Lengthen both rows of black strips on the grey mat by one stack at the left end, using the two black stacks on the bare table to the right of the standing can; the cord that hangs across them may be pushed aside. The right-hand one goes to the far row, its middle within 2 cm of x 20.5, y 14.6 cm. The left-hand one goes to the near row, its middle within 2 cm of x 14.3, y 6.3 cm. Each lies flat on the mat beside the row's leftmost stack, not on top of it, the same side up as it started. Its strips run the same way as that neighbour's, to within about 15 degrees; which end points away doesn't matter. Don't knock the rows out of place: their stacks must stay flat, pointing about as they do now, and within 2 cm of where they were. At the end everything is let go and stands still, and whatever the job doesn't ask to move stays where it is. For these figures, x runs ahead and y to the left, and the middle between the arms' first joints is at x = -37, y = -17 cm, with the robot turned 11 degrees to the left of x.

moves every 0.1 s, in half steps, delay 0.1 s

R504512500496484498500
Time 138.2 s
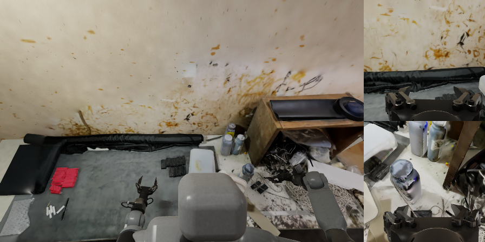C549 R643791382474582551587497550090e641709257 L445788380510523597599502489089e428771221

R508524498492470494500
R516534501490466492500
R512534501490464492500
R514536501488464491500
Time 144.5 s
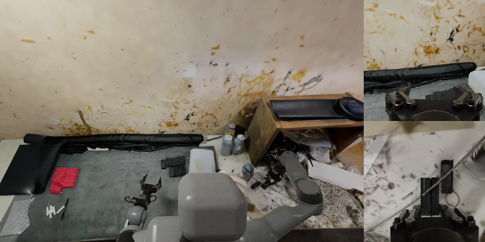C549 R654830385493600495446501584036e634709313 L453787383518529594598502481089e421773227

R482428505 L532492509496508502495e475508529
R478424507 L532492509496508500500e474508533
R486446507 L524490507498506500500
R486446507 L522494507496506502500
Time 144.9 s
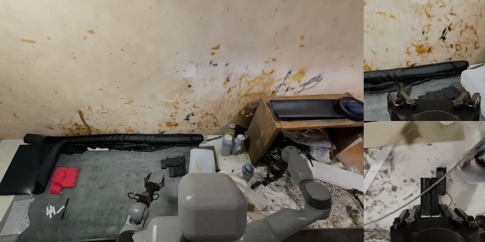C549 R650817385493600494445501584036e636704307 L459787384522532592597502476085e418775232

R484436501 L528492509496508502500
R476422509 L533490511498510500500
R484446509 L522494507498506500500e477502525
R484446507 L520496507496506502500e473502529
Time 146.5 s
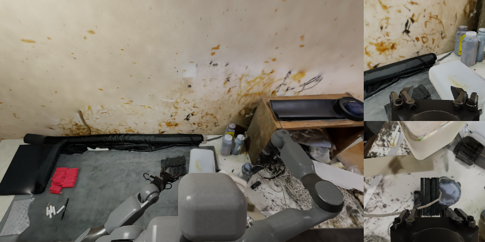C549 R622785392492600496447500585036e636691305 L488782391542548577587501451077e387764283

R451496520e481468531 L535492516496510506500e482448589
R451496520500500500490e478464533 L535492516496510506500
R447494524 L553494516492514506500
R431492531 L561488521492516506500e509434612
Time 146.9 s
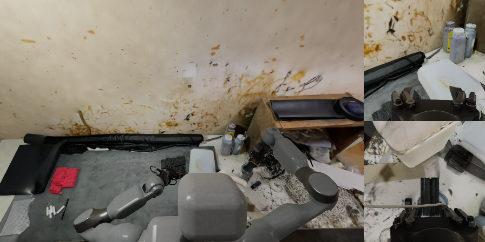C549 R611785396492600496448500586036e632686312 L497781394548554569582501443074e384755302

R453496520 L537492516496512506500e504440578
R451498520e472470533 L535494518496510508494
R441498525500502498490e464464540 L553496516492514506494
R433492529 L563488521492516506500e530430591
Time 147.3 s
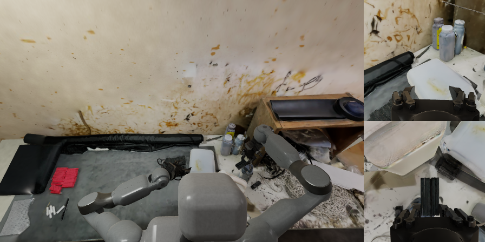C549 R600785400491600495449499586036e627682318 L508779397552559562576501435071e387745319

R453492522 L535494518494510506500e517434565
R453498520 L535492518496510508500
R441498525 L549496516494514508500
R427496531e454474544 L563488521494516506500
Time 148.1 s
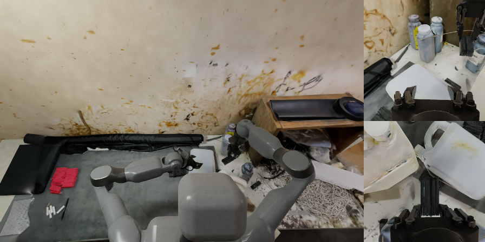C549 R578784409492600495449501586036e614675332 L528776402557569545562500421065e401721344

R451496522502500500490 L535494518496508506500e546432536
R461498520 L529494519498508506500e539440528
R465498518e467486520 L525500515496508508500
R465496516e465484520 L529494513496506506500
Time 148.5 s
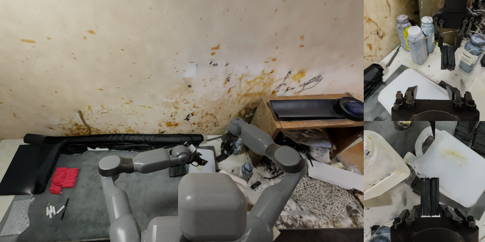C549 R568784412492600495450500586036e608674337 L536775405557573538555500417062e410710351

R475494515 L521496513498504504500e531454515
R479494515 L517498511498504502500e527448513
R482496511 L510498510500504504500
R484498509 L508500508
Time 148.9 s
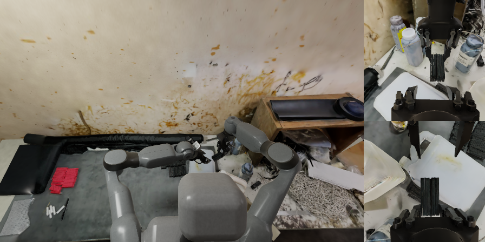C549 R563784414493600495449500586036e603672340 L541774406557575534552500415062e417702354

R486496509 L510498504498502502500e520458505
R486496509 L508500504e524446505
R488496509e480488507 L504496510502502504500
R488498509e480486507 L506500506500504504500
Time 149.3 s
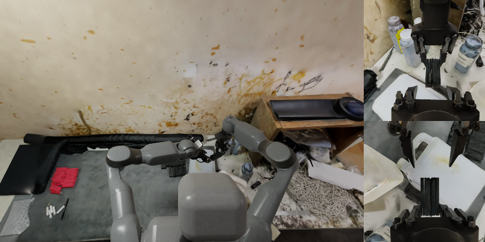C549 R560784415492600495449500586036e601672341 L543773407556576533551500414062e421695355

R496496508 L506500504
R498494506 L500500504e514464499
R500494504 Le510466498
R498494504
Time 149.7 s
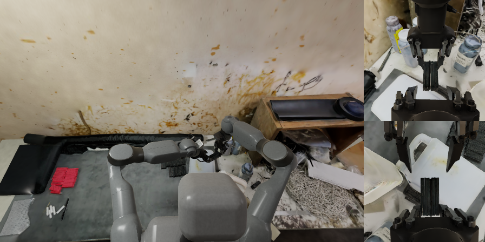C549 R559784416493600495449500586036e599671342 L544773407556576532550500413062e423691356

R498496504
R500496504
R500496504
R500496502
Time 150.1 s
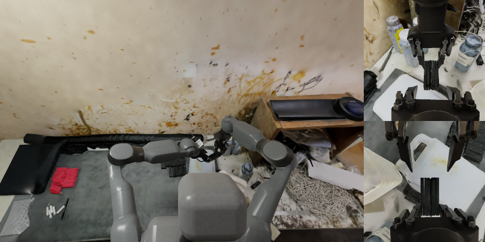C549 R559784416493600496449500586036e599671342 L544774408556577532550500413062e423690356

hold
hold
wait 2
L512514507
L523524515
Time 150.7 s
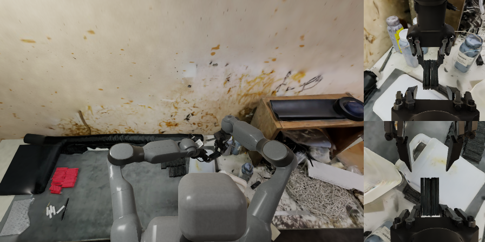C549 R559784416493600496449500586036e599671342 L544774408556576532550500413062e424690356

L523530517e538494508
L515522515e532484505
L507516516
L507514514
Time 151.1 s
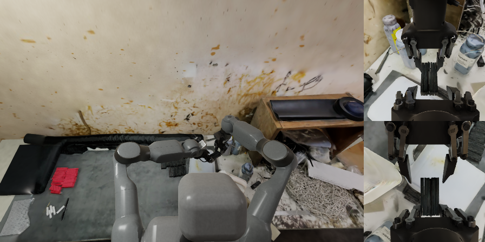C549 R559784416493600496449500586036e599671342 L549778410556576532549500413062e431689357

L506514510
L506516506e518494501
L506514508e518490501
L504512508
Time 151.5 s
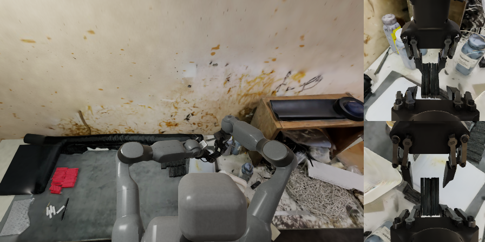C549 R559784416493600496449500586036e599671342 L551781411556576532549500413062e433689358

L502508508
L502506504500500500460
L500504502500500500460
L498502502500500500460
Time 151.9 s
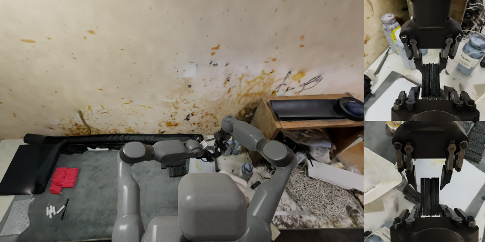C549 R559784416493600496449500586036e599671342 L551782412556576532549500413043e435689358

L500502500500500500464
L500502500500500500464
L500502500500500500464
hold
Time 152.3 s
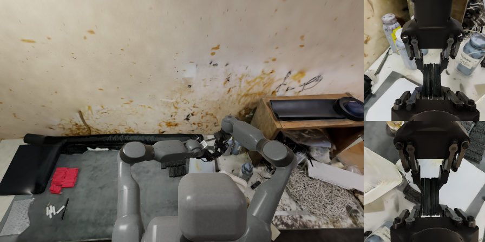C549 R559784416493600496449500586036e599671342 L551782412556576532549501413036e435689358

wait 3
R498500502500502500515
R498500502500502500515
R498500500500500500513
hold
L500496502
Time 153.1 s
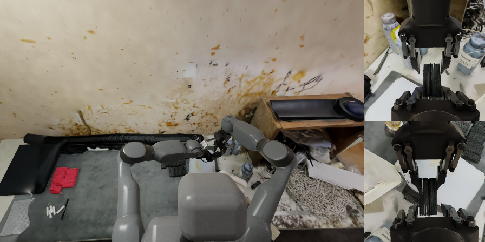C549 R559783417492600496450499587049e599671342 L551783412556577532549500413036e435690358

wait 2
R530496497 L472504495500494498490
R558492497 L442510491500488498490
R568488499 L433516487498486500490
R580494488 L426522501500482504490
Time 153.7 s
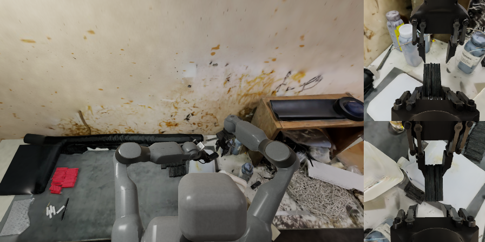C549 R564783416492600496449500586050e601671340 L545784411555576535554499416036e429690357

R571496479500502502500 L436522501500480500490
R571498473 L436524503500478500490
R571500471 L436530501498476500490
R569500471498502504500e534494462 L436530503498476500490
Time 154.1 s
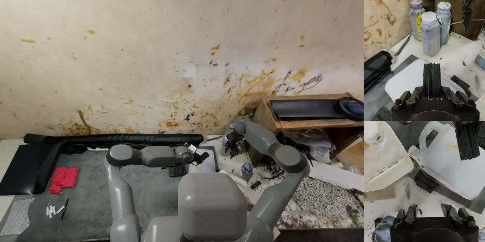C549 R579782412493600495449500586050e609671334 L531788412548576543567500425036e420691355

R569500469e532494462 L434530505498476500490
R573498473 L434530505500476500490
R571498471 L434530505500476500490
R569500469 L434532505498476500490
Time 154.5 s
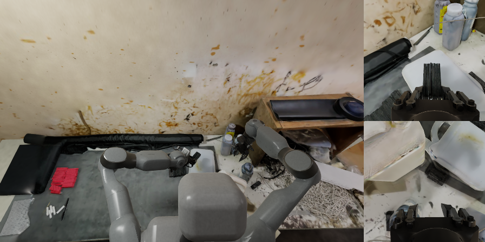C549 R592782406491599494449500586050e616670327 L518793414540576551579500439036e413695352

R569500469 L434530507498476500490e461538484
R569500469500502504500 L434528507500476500490e461542482
R569502469 L436528505500476498490
R571502469e522502465 L438526505500476498490
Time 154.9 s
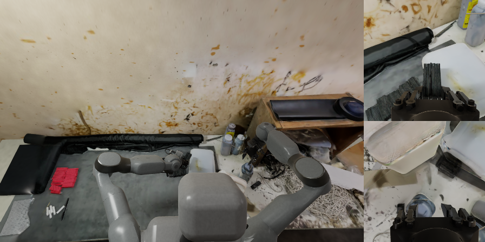C549 R605782400490599494449500586050e622672319 L504799416530576558589500454036e406701349

R569500471e519500467 L436530507498476500490
R571498473500502502500 L434532505498476500490
R571500471 L434536507500478500490e473536481
R571502469 L432540505500480500490e471538479
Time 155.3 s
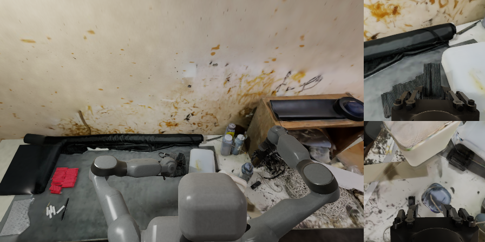C549 R619783393489599494448500586050e627673313 L491804418520576562595500469036e401705347

R569500471 L436540505498480500490
R561510475500502502500 L436536509500480500490
R553520480 L434540507500480500490
R549526480 L430546503498482502490
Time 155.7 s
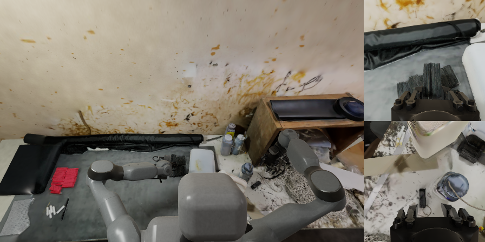C549 R632784388489599494448500586050e631676307 L479811420512576564599499483036e397711343

R529518487 L456528502500490500490e483526485
R518532493 L458526504500488500490e483528483
R514550499e497516520 L448532504500484500490
R518562493498502502500 L434542505500482500490
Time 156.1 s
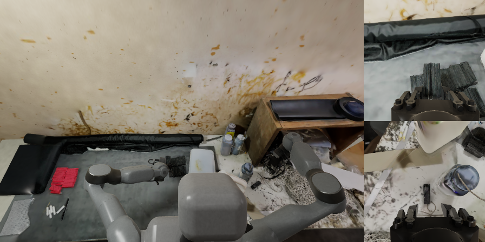C549 R637789387488599495449499586050e632679307 L469818420505576564600500492036e394715340

R514540493 L454526504500488500490
R508546498 L458528502498488502490
R502560508 L452534506500486500490
R504576500e497540528 L440544507500484500490e489532482
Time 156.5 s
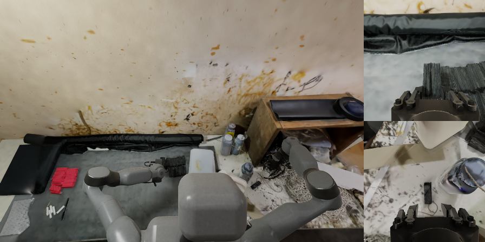C549 R639799387488599494450498586050e631682311 L459824421499576565600500502036e392718338

R506576500e497544528 L448546506500486502490e493534486
R504578500 L464544510500490500490
R508572498 L476540511500492500490
R504548498 L482524507
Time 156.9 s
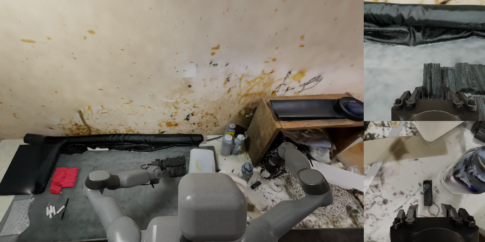C549 R640814388487599494450499586050e630689316 L451833422494576564599500510036e392724337

R504538500 L494520506
R502536504 L500522508
R502536500e498530510 L500522506
R502528500e500528506 L500518504
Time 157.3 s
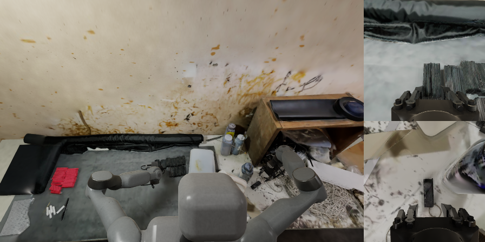C549 R640822388488599494449499586050e629693320 L450837424493576564599500512036e394726337

R502524500 L498514504
R506520500 L500514504
R502516500 L498510502
R500512502 L500510502
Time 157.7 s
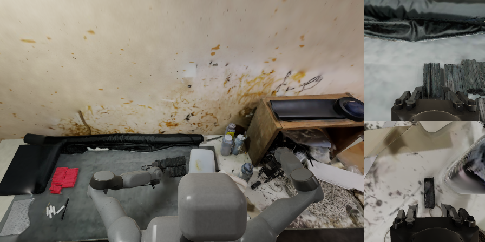C549 R640826388488599493450499586050e628696321 L450840425493576564599500512036e395728338

R502512502 L500510502e500514496
R502512502 L500510500e500514496
R502512502e502518498 L498508500
R500508502e504516496 L496504502
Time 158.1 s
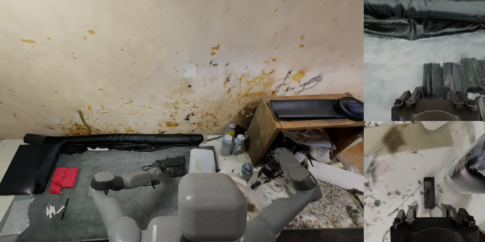C549 R640828388488599493449500586050e628698323 L450841425493576564599500511036e395730337

L496504500
R504500498 L496504500
R506500498 L496504500
R504500500 L496504498
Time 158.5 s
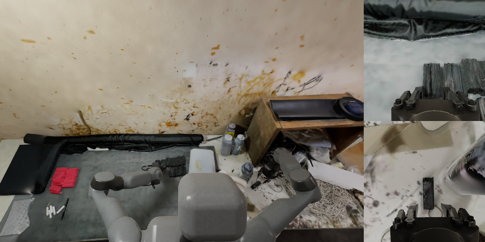C549 R640829388488599493449499586050e628699322 L450841425493576564599500511036e395730337

L498504498
L498504498
L498504498
L498504498
R498528498 L498504498500500500514
R494554496 L498504498500500500507
R491570488 L498504498500500500505
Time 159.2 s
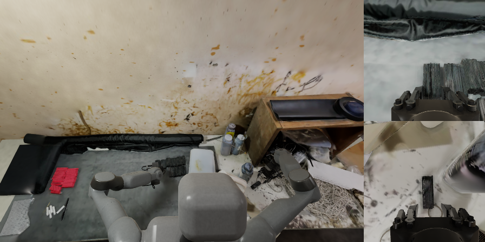C549 R640832389487599495450498587050e628701323 L450841425493576564599500512040e395730337

R490570492 L500504496
R494544494498498498460 L501476488
R496516496498498498460 L501452482
R496500502500498500462 L503440488
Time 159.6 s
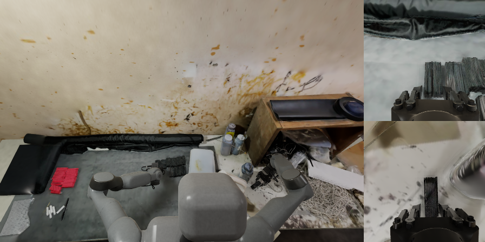C549 R639843387488599493450500587033e625706327 L449839423492577564599500512042e394729337

R498500502500498500475 L506462496
R498500502500498500475e504510494 L506470498
R496500502500498500475e504510494 L502468496
L500464498
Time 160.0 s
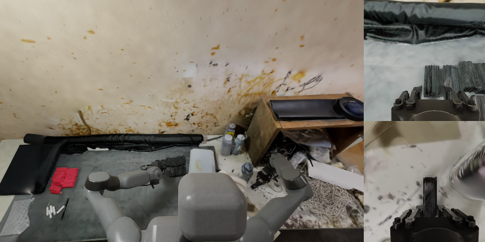C549 R639843388488599493449500586026e625707326 L450832421493577564599500511042e391725335

L502472498e487498489
L502476500e492502490
L502482498
L500484498
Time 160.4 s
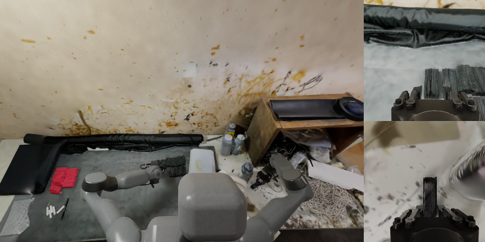C549 R639843387488599494449500586026e626707326 L450828421493576564599500511042e389724334

L500482500
L500480502
L500482502
L498486504
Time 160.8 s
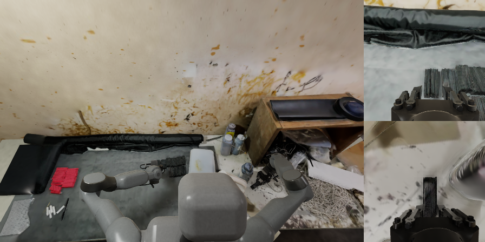C549 R639843387488599493449500586026e626707326 L450826420493577564599500511042e388723333

Re504508494 L500490504
Re504508494 L498492504
L498494504
L498494504
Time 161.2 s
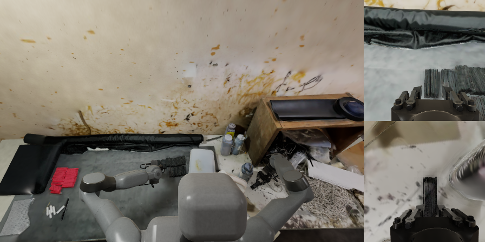C549 R639843387488599493449500586026e626708325 L450825419493577564599500511042e388723333

L498494504
L500494504
L500496502
hold
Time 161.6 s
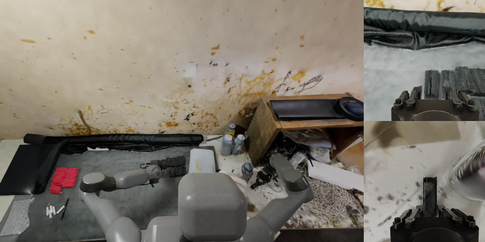C549 R639843387488599493449500586026e626708325 L450824420493576564599500511042e388723333

hold
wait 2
R504470502 L512492499500504500500
R506440502 L526486497498508500500
R507422512 L534482496498510500500
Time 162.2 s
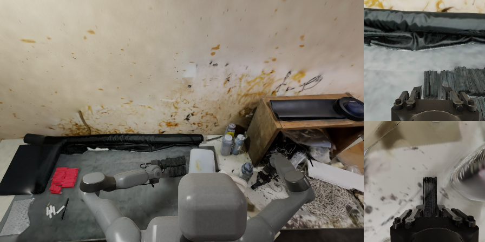C549 R639840386489599492449501586026e627706324 L451823420494576564600500510042e388722333

R502422510 L536482498500512500500
R500422508 L536484496500512500500
R498422506 L536484494500512500500
R496422504 L538484494500512500500
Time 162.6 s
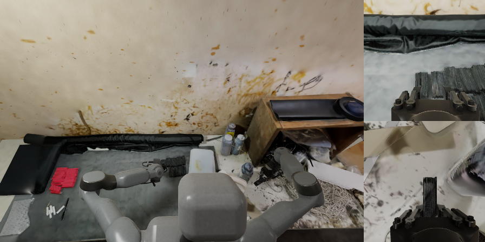C549 R640825387489599492448501586026e631700317 L458820419498577564600500503042e388721334

R494420502 L536484494500512500500
R494422502e518488459 L536486494498512500500e502504500
R494422502e516490461 L534486494498512500500e502504500
R492422504 L536484496500512498500
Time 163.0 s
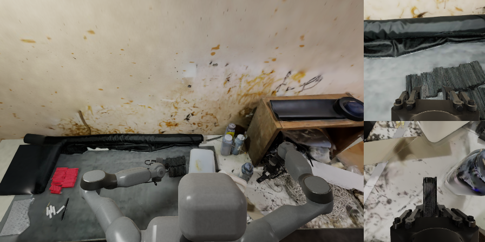C549 R640810386489599492449501586026e634695310 L464816419503577564600500495042e389720335

R492420504 L538484494500512498500
R488422507 L538482496500512500500
R484422507 L540482496500514500500
R484434507 L536482496500512500500
